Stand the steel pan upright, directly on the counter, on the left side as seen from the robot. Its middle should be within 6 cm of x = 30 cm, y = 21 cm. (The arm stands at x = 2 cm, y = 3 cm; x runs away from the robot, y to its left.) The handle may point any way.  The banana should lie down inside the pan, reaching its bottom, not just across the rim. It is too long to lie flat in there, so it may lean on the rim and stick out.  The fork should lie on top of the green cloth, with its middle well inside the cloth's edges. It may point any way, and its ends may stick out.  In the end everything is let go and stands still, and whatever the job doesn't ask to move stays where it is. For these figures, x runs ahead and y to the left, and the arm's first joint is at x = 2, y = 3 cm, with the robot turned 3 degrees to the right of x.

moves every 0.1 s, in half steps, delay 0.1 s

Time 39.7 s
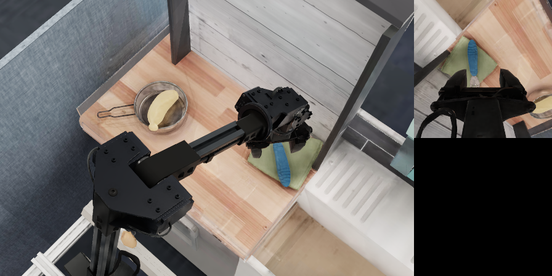C567 R526700330501600501401501487050

hold
hold
hold
hold
hold
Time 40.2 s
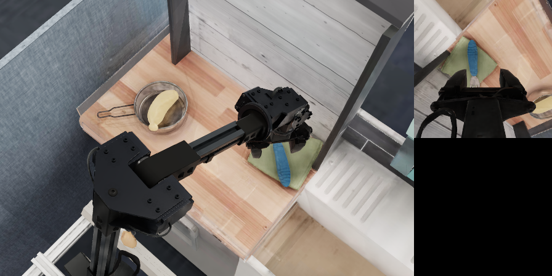C567 R526700330501600500401501487050

hold
hold
hold
hold
hold
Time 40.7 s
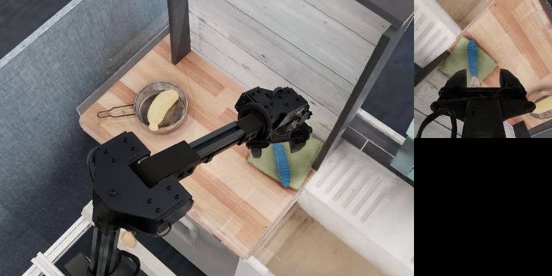C567 R526700330501600500401501487050

done
